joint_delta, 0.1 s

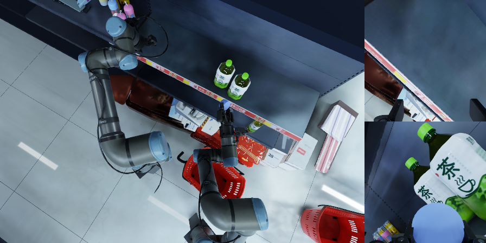R joints -39 -120 -107 56 93 47, 552 186 987, 60 79 14, 61 -33 -72, 54. L joints -27 -86 -81 -86 71 -5, 427 671 1073, 43 11 -90, 83 -43 34, 80. Camera 127 34 1993, 18 22 -96, 76 -65 0

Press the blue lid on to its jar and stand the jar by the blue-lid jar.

R553392592644467558460 L466562436498482417499
